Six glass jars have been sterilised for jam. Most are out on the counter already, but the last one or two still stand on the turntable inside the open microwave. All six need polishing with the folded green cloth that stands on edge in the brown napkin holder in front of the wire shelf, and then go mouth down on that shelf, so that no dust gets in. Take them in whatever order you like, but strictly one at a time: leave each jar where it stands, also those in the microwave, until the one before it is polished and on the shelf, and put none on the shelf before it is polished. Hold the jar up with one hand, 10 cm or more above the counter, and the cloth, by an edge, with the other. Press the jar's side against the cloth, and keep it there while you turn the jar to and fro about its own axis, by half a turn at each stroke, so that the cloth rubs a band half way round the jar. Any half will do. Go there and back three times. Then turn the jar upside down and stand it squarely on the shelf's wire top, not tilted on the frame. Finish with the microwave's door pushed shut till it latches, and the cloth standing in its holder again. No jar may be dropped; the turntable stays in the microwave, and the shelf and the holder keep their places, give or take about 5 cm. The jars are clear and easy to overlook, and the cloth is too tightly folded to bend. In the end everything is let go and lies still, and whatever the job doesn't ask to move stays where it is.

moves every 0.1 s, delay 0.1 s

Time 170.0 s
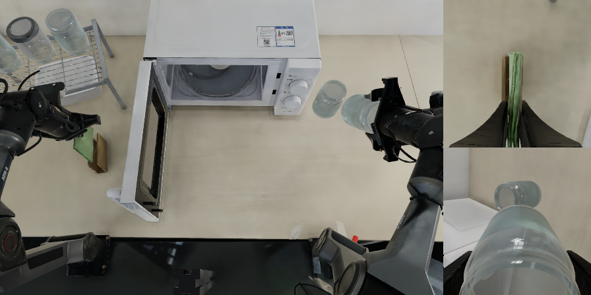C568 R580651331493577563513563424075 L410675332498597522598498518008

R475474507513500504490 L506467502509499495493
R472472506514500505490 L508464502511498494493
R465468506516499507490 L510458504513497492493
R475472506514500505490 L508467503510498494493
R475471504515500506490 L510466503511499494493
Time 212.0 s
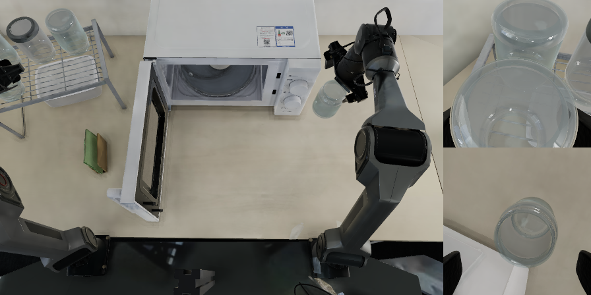C568 R579681370501598521537519409099 L356662368459557571587500550075

L496502499
L496502499
L496501499
L497501499
L499501500
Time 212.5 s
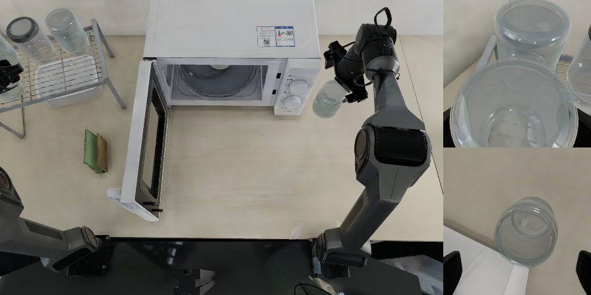C568 R579681370501598521537519409099 L355662368459556571587500550075

L500501500
hold
hold
L500501500499500500515
L500501500499500500515
L500501500499500500512
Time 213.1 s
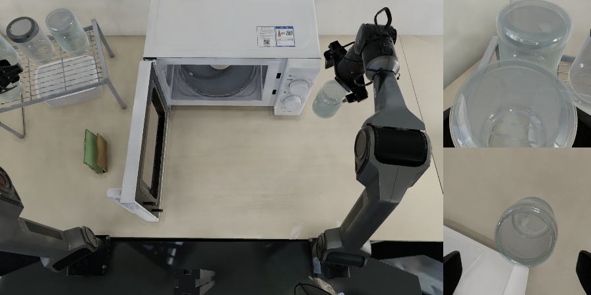C568 R579681370501598521537519409099 L355662368458556571586501550082

hold
hold
L501502500
L507495490
L513487479
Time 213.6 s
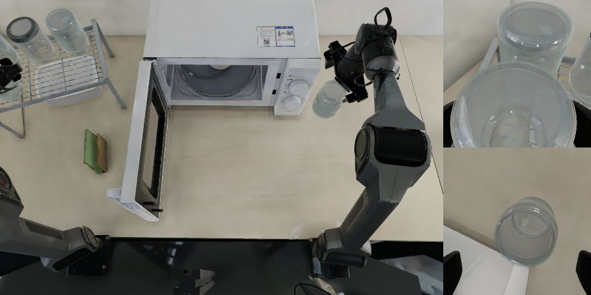C568 R579681370501598521537519409099 L354661368458556571586501550089

R502512502497500501500 L518482471
R505524504494500501500 L520478468
R505533504492500501500 L522483466496501498500
R503537501491500501500 L524489465493502497500
R503533500492500501500 L530503467488504496500
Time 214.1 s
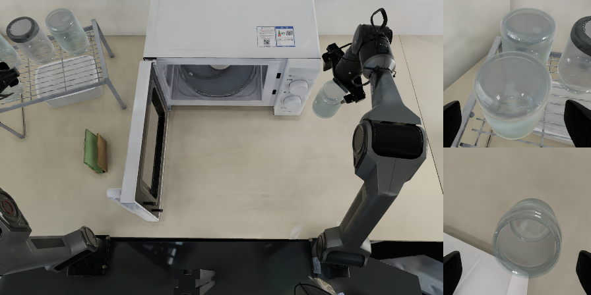C568 R579687372501599516537515408099 L361653358458557571587501550089

R503527500494500501500 L534514470484506495500
R503521500495500501500 L531518476485505494500
R502519500496500501500 L533522479485506494460
R502519500496500501500 L535525480485507494460
R502518500496500501500 L535524481486507494466
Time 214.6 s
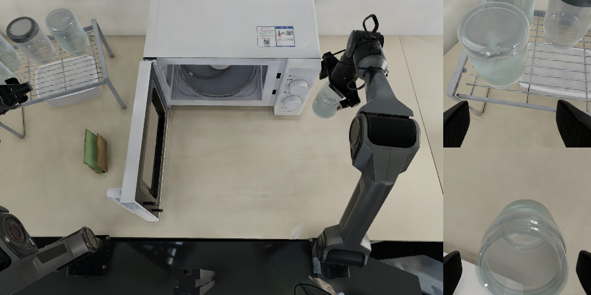C568 R579695371500600509536509407099 L372657348467571562590504544065

R502518499496500501500 L536525480485507494486
R502517499496500501500 L536526480485507494500
R502516500496500501500 L535525480486507494500
R502512500497500501500 L535526480486507494500
R502509499 L536526479485507494500
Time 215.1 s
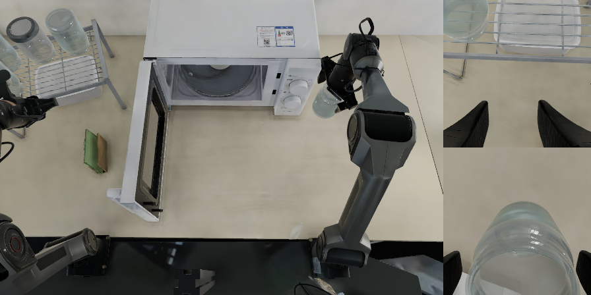C568 R579700372500600506536506407099 L385666342478584550594504534041

R502506498 L535525479486506494500
R502506499498500501492 L535525478485506494500
R502506499498500501492 L533524478486506495500
R502506498499500501495 L530522480487506495500
R502505498 L524518483489505496500
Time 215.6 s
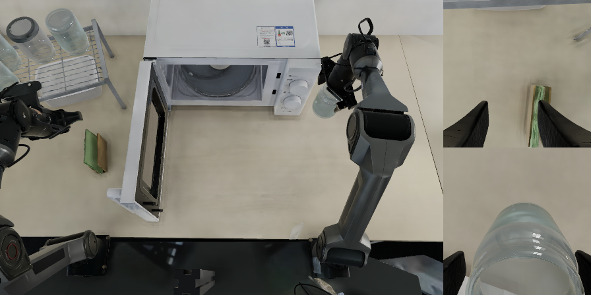C568 R580701372499600505537505407092 L399674335488592536597502525041

R501504499499500500460 L520515485490504497500
R500503499499500500460 L518515486491503497500
R499502499500500500460 L516515486491503497500
R499502500500500500460 L514514487492502497500
R499502500500500500460 L512512488493502497500
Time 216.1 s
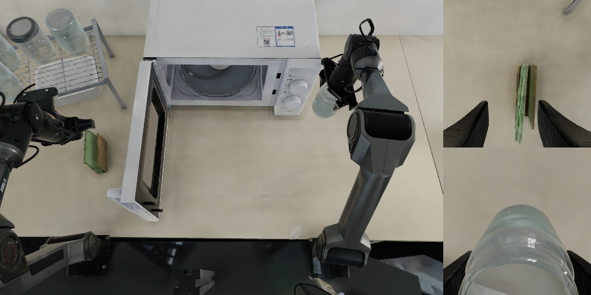C568 R580702372499600504537504407074 L405678332492595529598502520041

R499501499499500500460 L511512489493502497500
R499502499 L511511490493502497500
R499501499 L512511489493502498500
L511510489494502498500
L508509491495501498500
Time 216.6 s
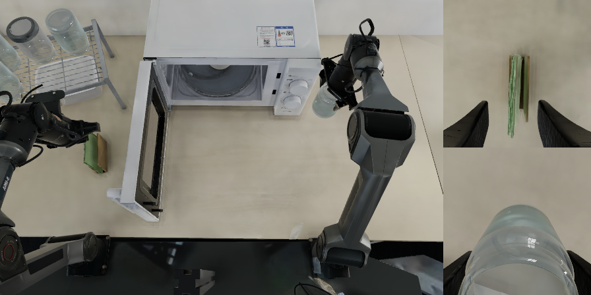C568 R580702372499600504537504407074 L408680330495597525598501517041

L505508492495501498500
L504507493496500498500
L504506493496500499500
L504505493496500499500
L504506493496501499500
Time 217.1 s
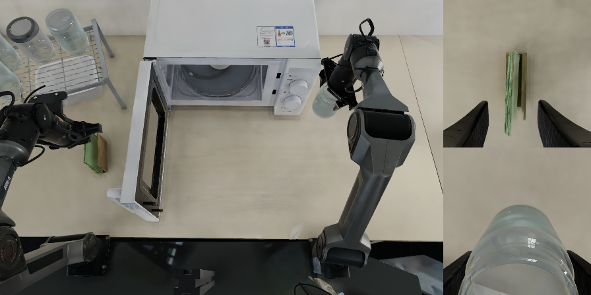C568 R580702372499600504537504407074 L409681329495597523599501517041

L503505494497501499500
L502503496
L502502498
hold
hold
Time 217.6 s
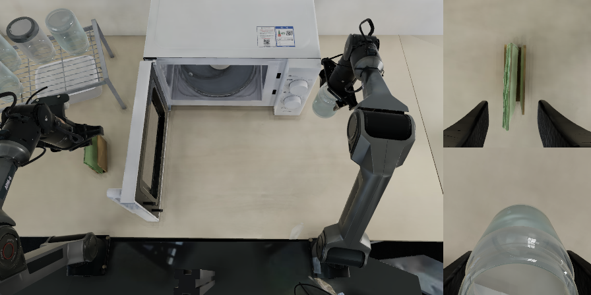C568 R580702372499600504537504407074 L410682328496598520599500517041

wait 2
R500489500503500500490 L499511505
R500477500505500500490 L499522509
R500469498508501500490 L499527511
R499460498511501500490 L499526512
R500456494517504500490 L499522509
R501458490521506500490 L499519507
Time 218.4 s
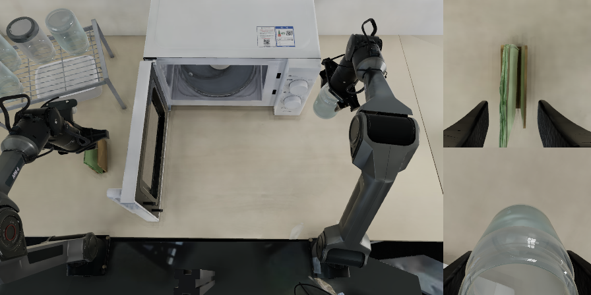C568 R580697369500600507537506407074 L410691329497598518599500516041

R500461483524508501490 L500515506
R501462478524508501490 L500513505
R500462474524508501490 L499507505503500500493
R498461473524508501490 L499503505502500500493
R499468484520506501490 L499500505
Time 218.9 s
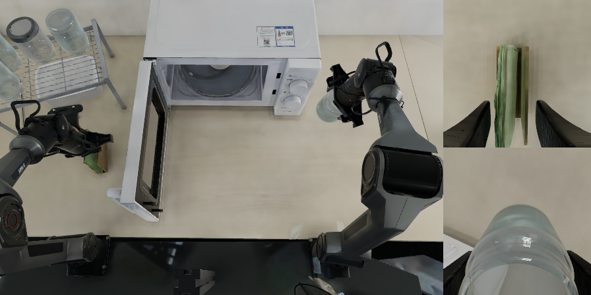C568 R578687357500596529529528408074 L410697329497598518599500516036

R498469484520506502490 L499499504502500501484
R496468479521506502490 L499498505503500501484
R496470483518505501490 L498498505503500501492
R494468482519505501490 L499498503502500500481
R491467480521505502490 L499499502501500500482
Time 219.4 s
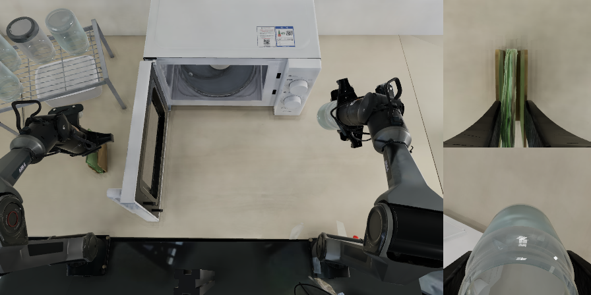C568 R576681345501589546521545413074 L410698330497598520599500516014

R492470485519504502490 L499499501501500500492
R488469485520503503490 L499499501501500500493
R485466482523503503490 L499499500500500500493
R482464483524503504490 L499485499
R482464487523502505490 L500470499
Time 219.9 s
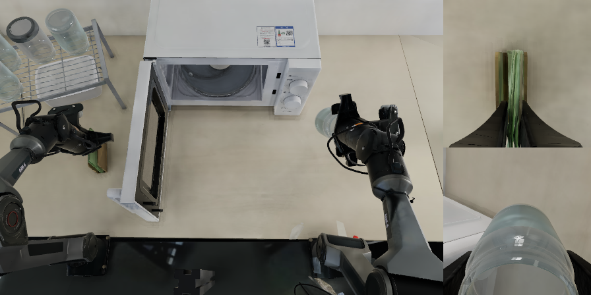C568 R571674335500578562515561423074 L410697331497598520599500516008

R485467492520501505490 L500463499
R485466495520500505490 L500458498
R484465497520499506490 L500456497
R484466498519499506490 L500459498
R484464499519498506490 L502458498503499498493
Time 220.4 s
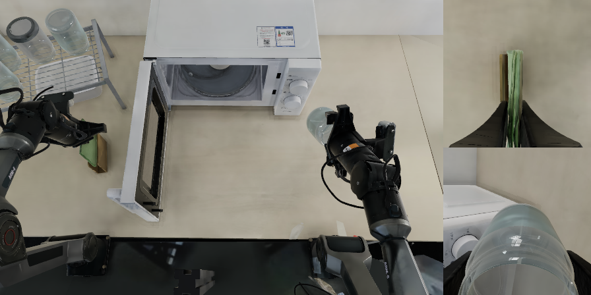C568 R563667329495566575510575435074 L410683331497598521599500515008

R482462499520498508490 L504457499506498496493
R484463500519498506490 L504460500507497495493
R484461500519498507490 L507459502510497493493
R484460500519497508490 L510457503512497491493
R485461500519497507490 L511460504512497491493
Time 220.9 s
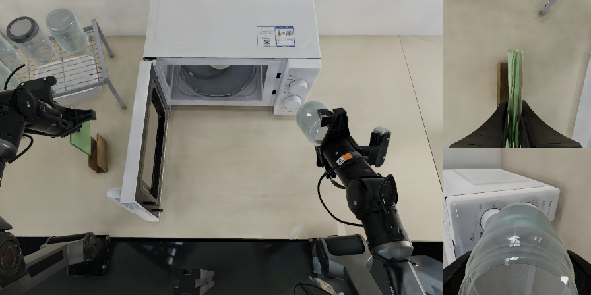C568 R556660328487553584504585447074 L411667333501595530598493518008

R482456499520495509490 L515454506514497489493
R478451498521495511490 L518447507517496487493
R476446497523493512490 L521441508518497485493
R475443496523493514490 L523438508519497484493
R476441494523492513490 L526439508518498483493
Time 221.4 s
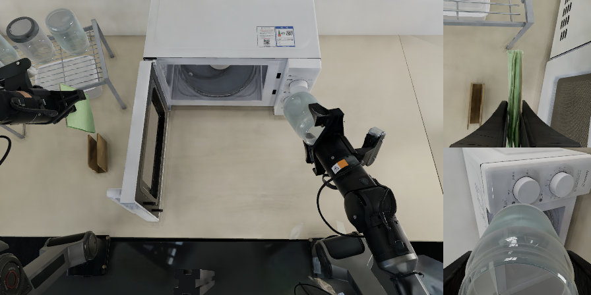C568 R547650327474536590497592462074 L417648336514585551594473519008

R476440493522492513490 L528440507518498482493
R476439491522491514490 L532444505517499481493
R476436490522491514490 L535447504516500480493
R478438489521491514490 L539456505515501480493
R480442488519492513490 L542465505514502480493
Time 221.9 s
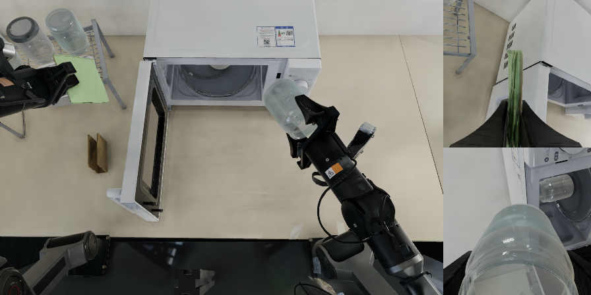C568 R536637325458516589487596477074 L428627339531566568584447513008

R487451490516495511490 L534475503511502484493
R487454489515494512490 L535485502509503484493
R485454487515493513490 L539490501508504484493
R486456488515493512490 L536492501507504485493
R486459488514493511490 L538493499507503484493
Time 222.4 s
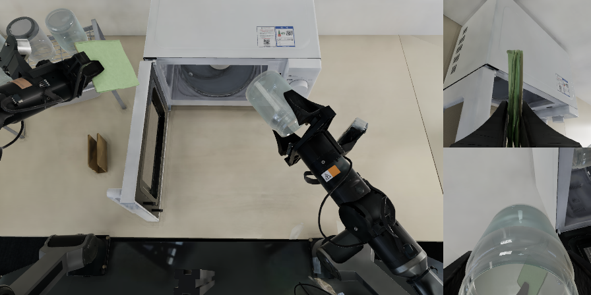C568 R527627322447501585478596486074 L443620341547548574570429502008

R485461488513493511490 L541494498507503483493
R485463488512493511490 L541495497506503484493
R488465488512494512490 L541497495505503484493
R491468489511494512490 L541497493505503484493
R493470490511495511490 L542498492505502484493
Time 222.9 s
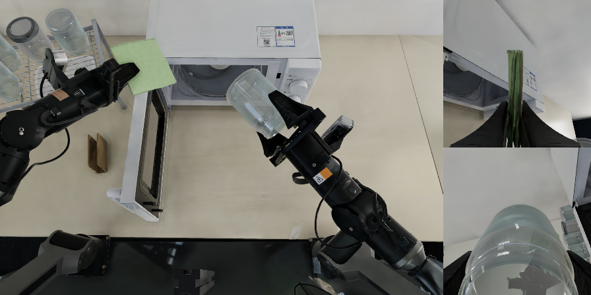C568 R519622319438490578471595490074 L460622340559533574555416494008

R497474492509496509490 L528496494504501488493
R497476491509497507490 L527497492503500489493
R497477491509497508490 L532500488501501490493
R497477491509497508490 L538503485501501489493
R501478493508498508490 L527502490500500491493
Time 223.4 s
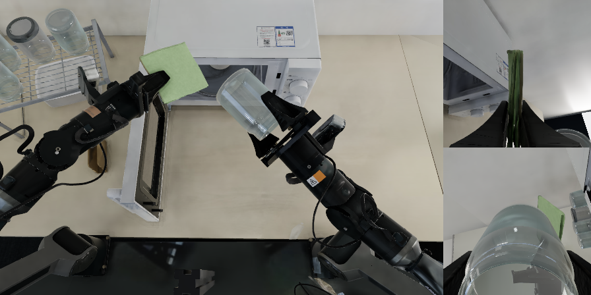C568 R515620317434483573466594491074 L475622335565519573539409489008

R501480493507498508490 L526505489499499493493
R500483492508498507490 L529506485498499493493
R501483493508499506490 L523505487498498495493
R500488495508499506490 L519507487497497496493
R500492496507500506490 L517508487498497497493
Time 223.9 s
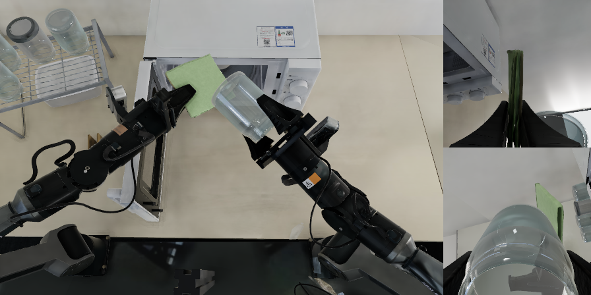C568 R513621316433481571464593491074 L486624329567513573529405491008

R501492496507500506490 L515507487
R501494497506501505490 L510505493
R502496498505501505490 L505501497
R501497498505501504490 L504499498
R501498499504501504490 L504497498
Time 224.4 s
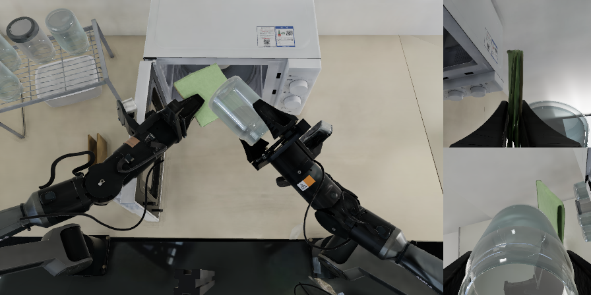C568 R512624316433477570462592493074 L489627326565514575528404493008

R501498499504501503490 L504496498
R500500498504501502490 L504495497
R500501498503500502490 L504495497
R500502499 L503495498
L502495498
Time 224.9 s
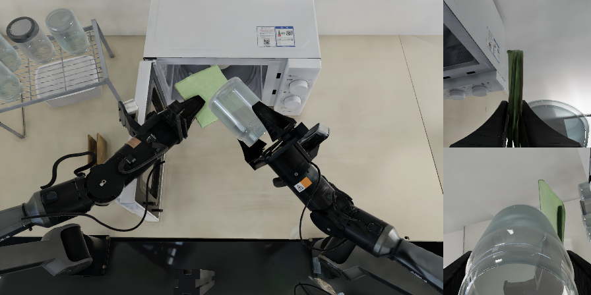C568 R511625316434474570459591496074 L490628326564515575529404494008

L502494499
R500500498512504488490 L501495499
R500501498523509477490 L501496499
R500502498536515463490 L500498499
R501502499544518454490 L500498500
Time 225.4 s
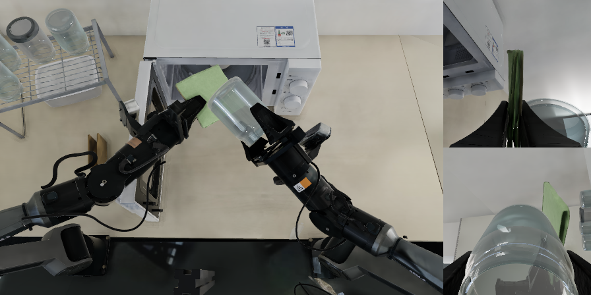C568 R511625316434472569472595512074 L490627325565514575528404493008

R501503501547521449490
R501504501548521448490
R502504501549522447490 L499499500
R502504501549522448490 L498499500
R502504501549522447490
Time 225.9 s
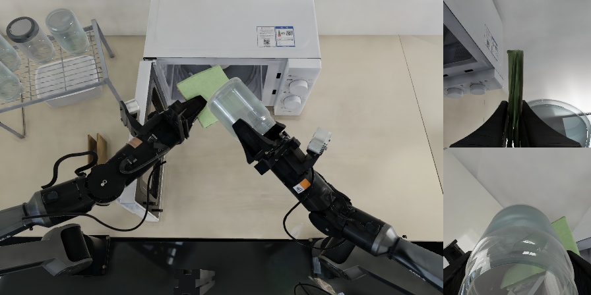C568 R511623315433472569542562567074 L491627325565514574528404493008

R502504502549522447490
R502504502549522447490
R502503502549522447490
R501504501549522447490 L498500500
R502503501549522448490 L499500500
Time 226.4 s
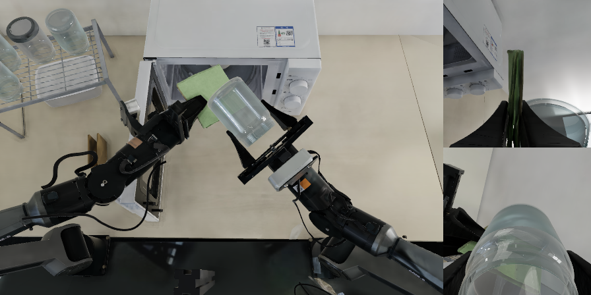C568 R510624315433474569574467559074 L491627325565514574528404493008

R502502501549521448490
R502502501549521448490 L499499500
R502501501544519454490
R503501502539517459490 L500498500
R503501502524511475490
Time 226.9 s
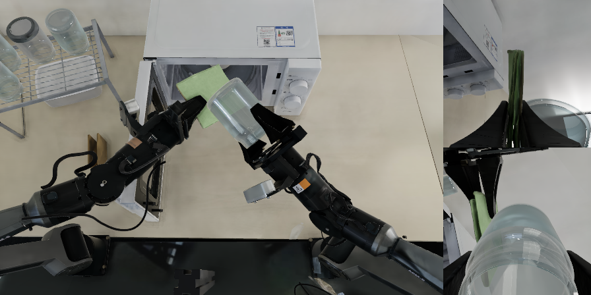C568 R509625314433474570532405496074 L490627325565514574529405492008

R503500502512506488490
R503500501504503496490
R503500501
R503500501
R502500501
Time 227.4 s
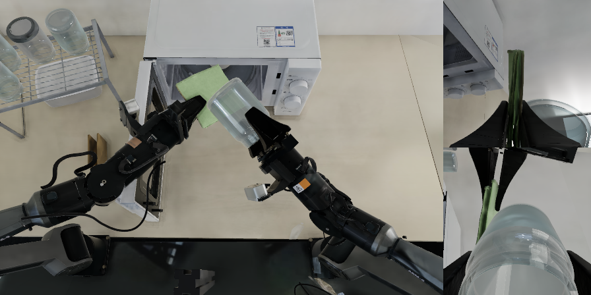C568 R509625314433474570515404479074 L490627325565514575528404493008

R502500501
R502500501
R502500501
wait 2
R501500500488496511490
R501500500478491522490 L500500500
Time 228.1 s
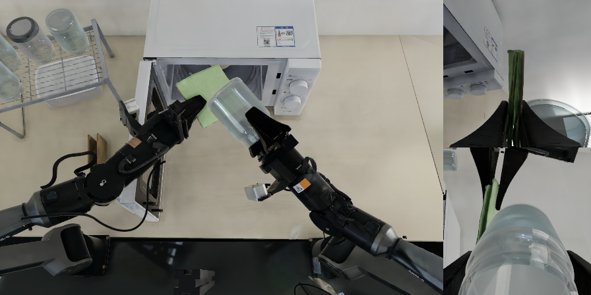C568 R510625315434474570516404479074 L490627325565514575529404493008

R500501500465485536490
R499501499457481545490 L500502500
R497500497453479549490 L499502500
R496501496452477550490 L499502500
R495502496451477551490 L499503500
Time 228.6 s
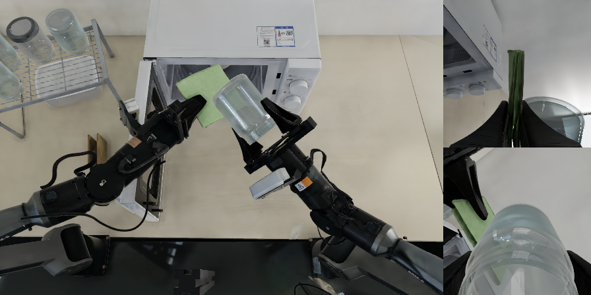C568 R512624316436474572564430532074 L490626325565514575528404493008

R495501496451477551490 L500503501
R495501495451477551490 L500502501
R494501495451477551490 L499502501
R494502495451476551490
R494501495452476551490
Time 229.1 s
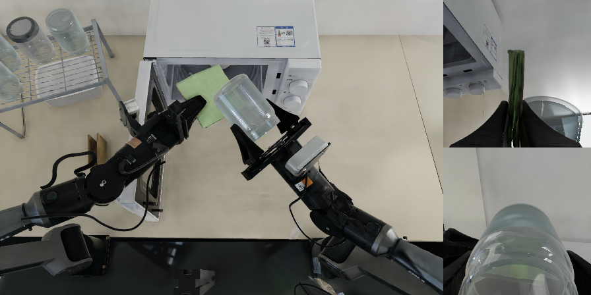C568 R513624317435473572568523570074 L490627325565514574527404494008

R494501495452477551490
R494501495452477550490
R494501495453477550490 L500500500
R494501495452476551490
R494501495457479545490
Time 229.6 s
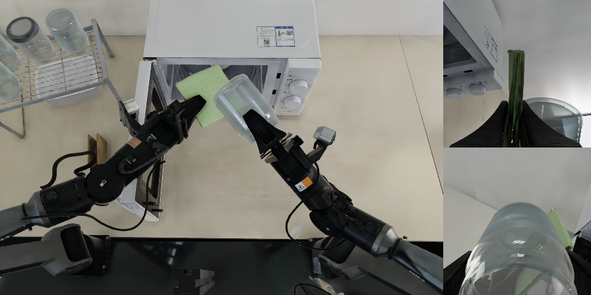C568 R513625317436472571502592538074 L490627325565514575528404494008

R494501495462481539490 L501499500
R493501495487491512490
R493501495509501488490
R494501495531510465490 L501499499
R494501496543515453490 L500500500
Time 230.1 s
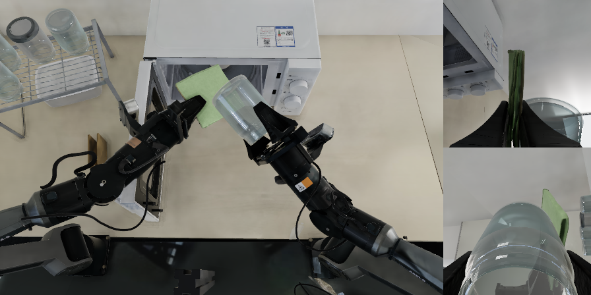C568 R513625317436472571472595512074 L490627325565514575528404493008

R495501497548518448490
R496501497549519446490
R496501498550520446490
R496502498550520446490
R496501498550519446490
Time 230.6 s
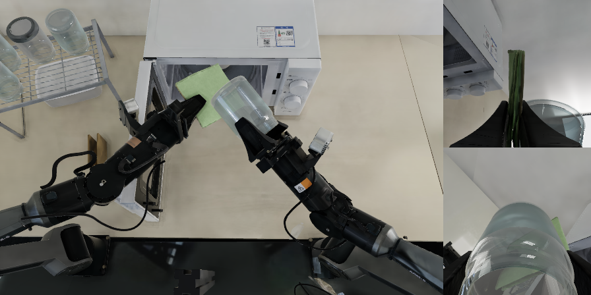C568 R512624316434473570543562565074 L490627325565514575528404493008

R496501498550519446490
R497502498550520446490
R497501498550520447490
R497501499550520447490
R497500499550519447490
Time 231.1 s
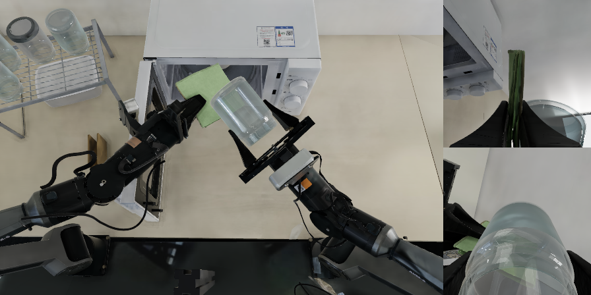C568 R511624315434474571575467558074 L490627325565513575528404493008

R497499499550519447490 L501500499
R497500499550519447490
R497499498545517453490
R497499499540515458490
R498499499514505485490
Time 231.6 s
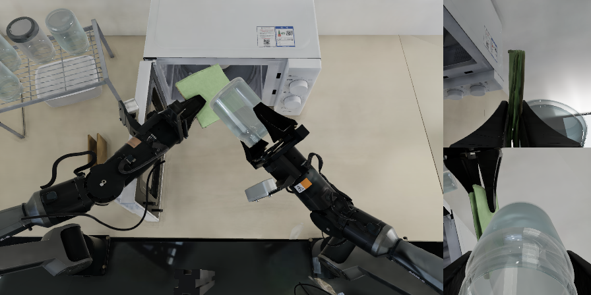C568 R511625315435475571533406496074 L490627325565514575529404493008

R498498499492495509490
R498499499470487531490
R497498498459482544490 L500499500
R497498497454479549490
R495499496452478552490 L499500501
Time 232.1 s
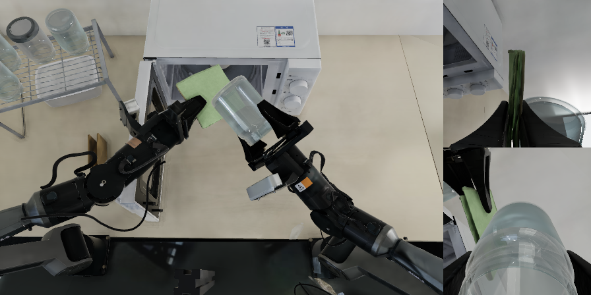C568 R512625316436475572553417519074 L490627325565514574528404493008

R495499496452477552490
R495498496452477552490
R495499496451477552490
R495499496452477551490
R495499496452477551490
